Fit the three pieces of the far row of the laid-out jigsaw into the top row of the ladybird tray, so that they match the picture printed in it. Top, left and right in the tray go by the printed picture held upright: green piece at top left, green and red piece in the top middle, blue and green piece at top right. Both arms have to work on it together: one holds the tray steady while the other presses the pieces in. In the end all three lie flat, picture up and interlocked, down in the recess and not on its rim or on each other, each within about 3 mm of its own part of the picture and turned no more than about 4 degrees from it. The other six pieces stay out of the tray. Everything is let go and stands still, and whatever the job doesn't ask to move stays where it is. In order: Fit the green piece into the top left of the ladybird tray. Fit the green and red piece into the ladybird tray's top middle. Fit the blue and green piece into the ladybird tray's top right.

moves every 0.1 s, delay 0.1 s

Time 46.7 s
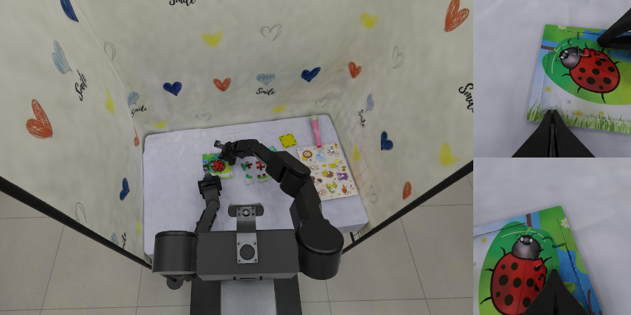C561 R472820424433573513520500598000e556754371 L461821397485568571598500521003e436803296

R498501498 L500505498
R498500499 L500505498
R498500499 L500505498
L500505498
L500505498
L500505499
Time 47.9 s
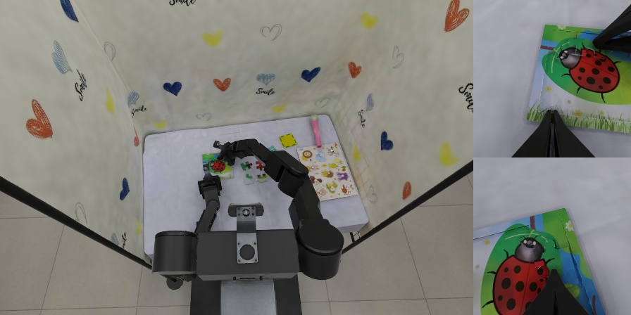C561 R470820423432572510516501599000e553754371 L461821397485568572598500521003e436803296

R497500507501500498500 L500505498
R498499506 L500505498
R498498506 L500505498
R498497506 L500505498
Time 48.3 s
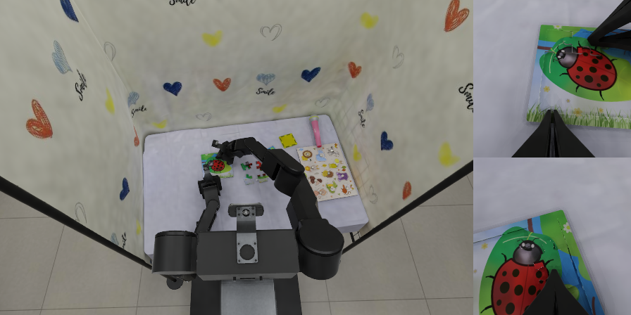C561 R468820424431572510515502599000e550752372 L461820397485568572598500521003e436803296

R498496506 L500505498
R497495506 L500505498
R497494505 L500505498
R497491506 L500505498
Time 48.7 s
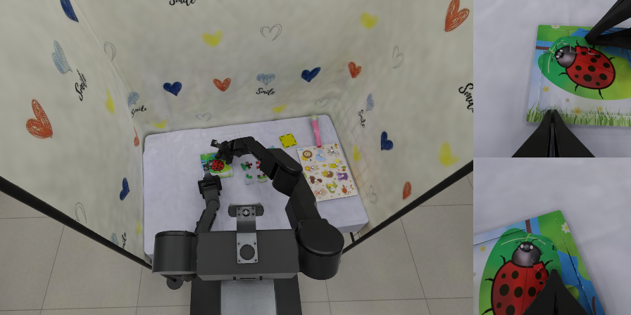C561 R467820424432572510516502599000e548751372 L461821397485568572598500521003e436803296

R498488506 L500505498
R498479506 L500505498
R498470506 L500505498
R497471506502500504500 L500505497
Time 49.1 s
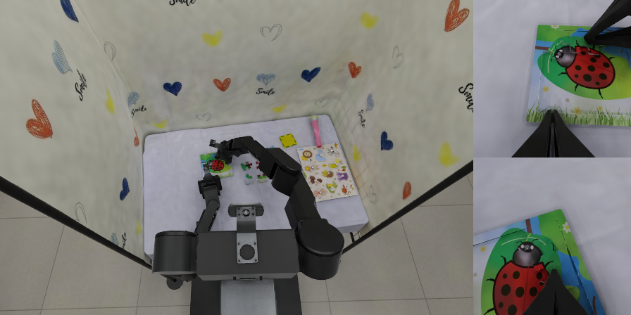C561 R466819424435575509515502599000e547751372 L461821397485568572598500521003e436803296

R504479510502501503500 L500505498
R509487512 L500505498
R507486512 L500505498
R506486512501502502500 L500505498
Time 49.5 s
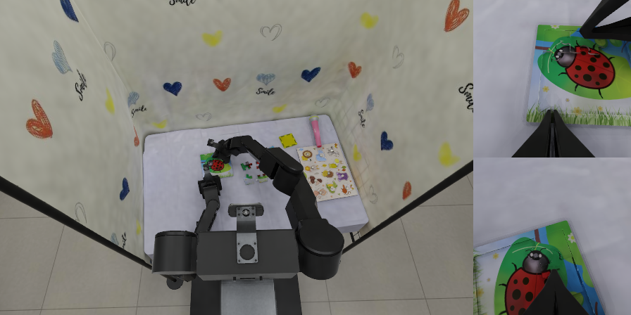C561 R465816423434574508514501599000e549750372 L461821397485568572598500521003e436803296

R506486512501502502500 L500505498
R506490510 L500505498
R503495505 L500505498
L500505498
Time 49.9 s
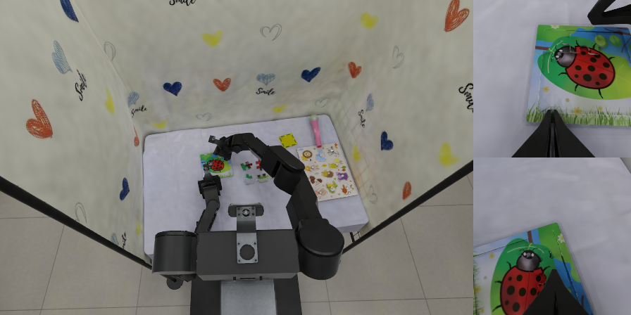C561 R466813426433574510515501599000e550749373 L461821397485568572598500521003e436803296

L500505498
L500505498
L500505498
L500505498
L500505498
L500505498
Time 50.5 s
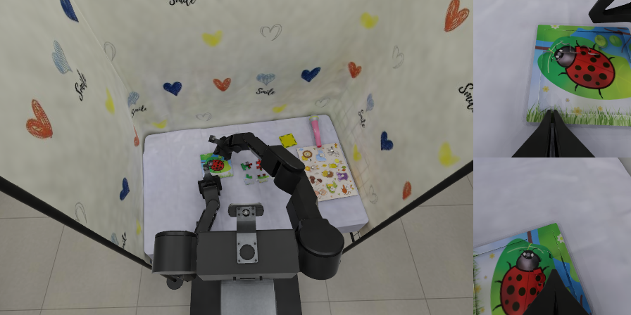C561 R466813426433573510515501599000e550749373 L461821397485568572598500521003e436803296

L500505498
R501507497 L500505498
R502512495 L500505497
R503514494 L500505498
R505517493 L500505498
R506521492 L500505498
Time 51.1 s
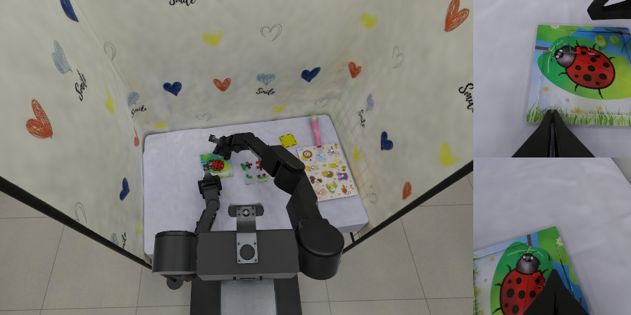C561 R466812426431572511516500599000e550749373 L461821397485568572598500521003e436803296

R507524490 L500505498
R507524490499499497500 L500505498
R507523492 L500505498
R507524493499500497500 L500505498
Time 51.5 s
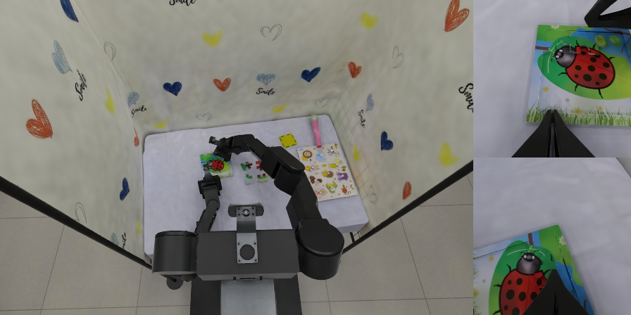C561 R466814425430571511515500599000e550750373 L461821397485568572598500521003e436803296

R506524493499500497500 L500505498
R504521491499499497500 L500505498
R502517491499499497500 L500505498
R501515491499499497500 L500505498
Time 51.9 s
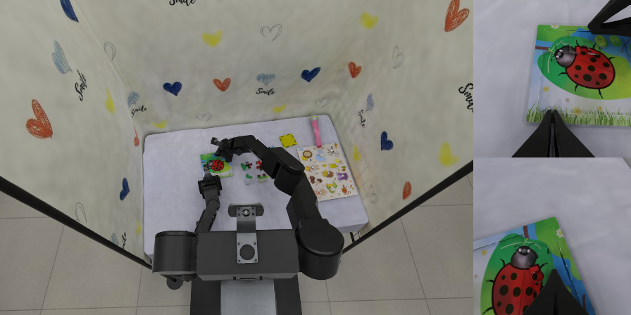C561 R467817426431571512516500599000e550751372 L461821397485568572598500521003e436803296

R500514491499499497500 L500505498
R499514490 L500505498
R500511492 L500505498
R499506496 L500505498
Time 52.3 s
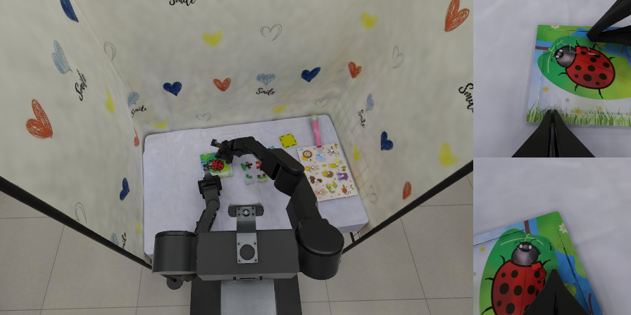C561 R468819424432572511516500599000e550751372 L461821397485568572598500521003e436803296

L500505498
L500505498
R501501499 L500505498
R502501499 L500505498
R504502500 L500505498
R504501500 L500505498
R503501500 L500505498
R503501500 L500505498
R502501501 L500505498
R501501503 L500505498
R499500504 L500505498
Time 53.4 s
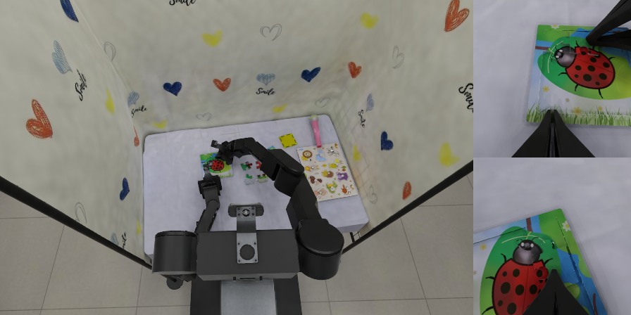C561 R468820424432572510515500599000e549752372 L461821397485568572598500521003e436803296

R501501507 L500505498
R499501507 L500505498
R498501507 L500505498
R496500506 L500505498
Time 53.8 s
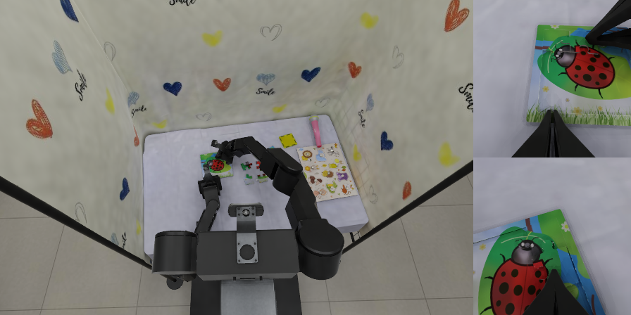C561 R468820425431572510515501599000e548751372 L461821397485568572598500521003e436803296

R495499506 L500505497
R495499505 L500505497
R495498505 L500505497
R494496505 L500505497
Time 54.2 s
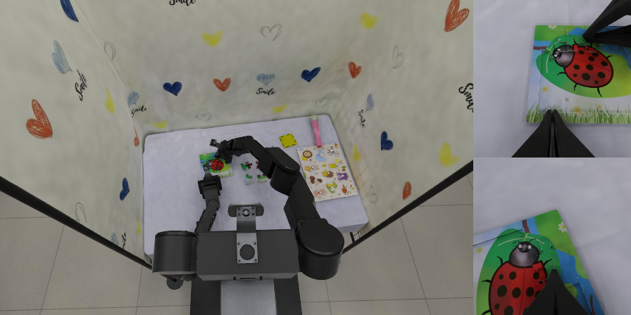C561 R467820425432573510515501599000e545750372 L461820398485568572598500521003e436803296

R493495504 L500505497
R494492504 L500505497
R494489505 L500505497
R494480505e503492504 L500505497
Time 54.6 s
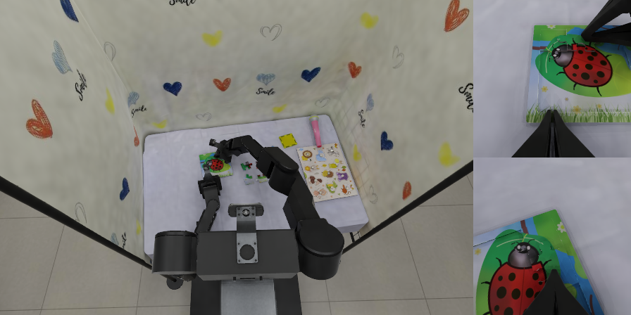C561 R466820426433574510515501599000e544749373 L461821398485568572598500521003e436803296

R494471505 L500505497
R494473504502498503500 L500505497
R499479509502500504500 L500505497
R502487510501502502500 L500505497
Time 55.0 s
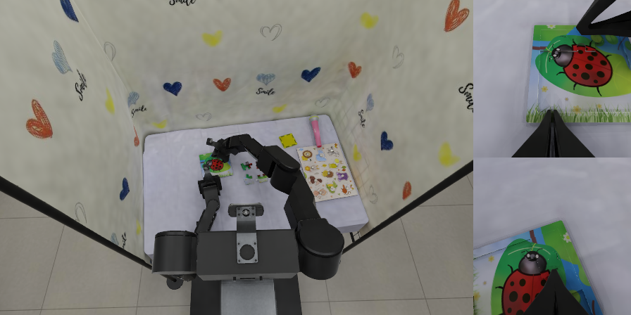C561 R464816424434574508513501599000e545748373 L461821398485568572598500521003e436803296

R502489509 L500505497
R502488509500502502500 L500505497
R502488509500502502500 L500505497
R501490508 L500505497
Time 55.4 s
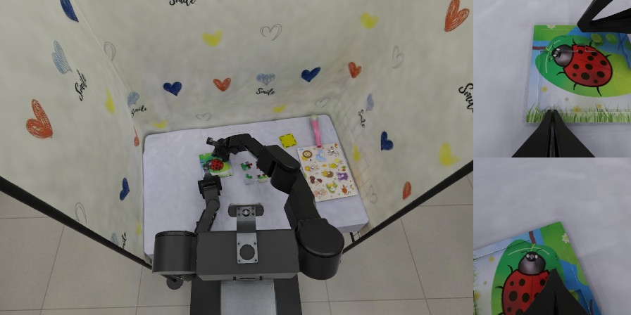C561 R464815425433574509514501599000e545748373 L461821398485568572598500521003e436803296

R501495505 L500505497
R501499502 L500505497
R501499502 L500505497
L500505497
